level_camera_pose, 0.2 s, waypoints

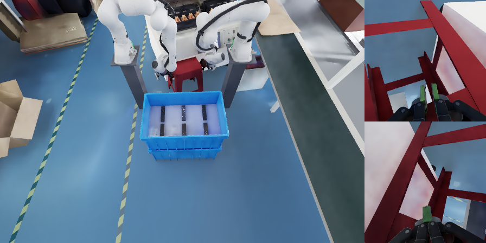R 140 1292 1404, -62 68 39, -3 48 -88, 0. L -146 1292 1301, 34 81 48, -49 -29 82, 13. Camera 1660, -2 87 49, 100 2 0
R535823601438568539497548412000 L463823575534581548451471582013

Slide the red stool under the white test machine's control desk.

R535824601438568539497548412000 L462824575534580549451471582013
